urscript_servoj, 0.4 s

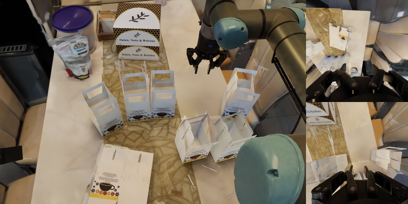R joints 84 -61 65 -94 -90 190, 705 -225 260, 0 0 -100, -26 -96 0, 42. L joints 72 -126 111 -104 -83 -15, 376 343 436, 48 -1 -88, 1 100 -1, 88. Camera 130 50 902, 58 -9 -81, -15 -99 0
servoj([1.4662, -1.0664, 1.1293, -1.6354, -1.5647, 3.3191]) # right
rq_move(134) # right
servoj([1.2592, -2.2020, 1.9454, -1.8104, -1.4441, -0.2655]) # left
rq_move(0) # left

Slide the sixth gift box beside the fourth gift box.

servoj([1.2912, -1.1024, 1.1844, -1.6527, -1.5647, 3.2045]) # right
rq_move(132) # right
